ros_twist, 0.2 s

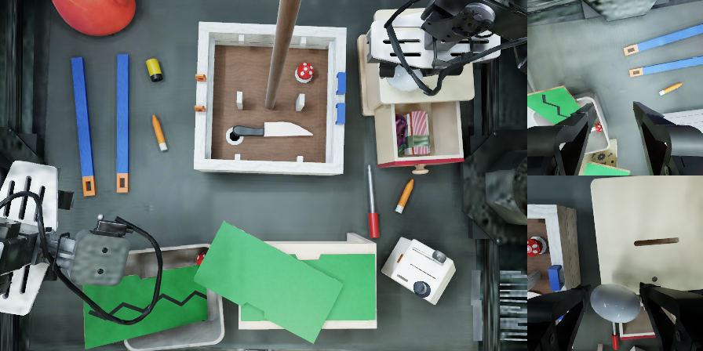R 167 -213 159, 1 -4 -100, -1 -100 4, 50. L -50 243 208, 0 0 -100, 98 -17 0, 42. Camera -2 3 701, 3 -3 -100, 0 -100 3

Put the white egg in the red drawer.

right_twist: {linear: {x: -0.067, y: -0.068, z: -0.002}, angular: {x: -0.07, y: -0.01, z: 0.05}}
right_gripper: {position: 0.040}
left_twist: {linear: {x: 0.000, y: 0.000, z: 0.000}, angular: {x: 0.00, y: 0.00, z: 0.00}}
left_gripper: {position: 0.042}
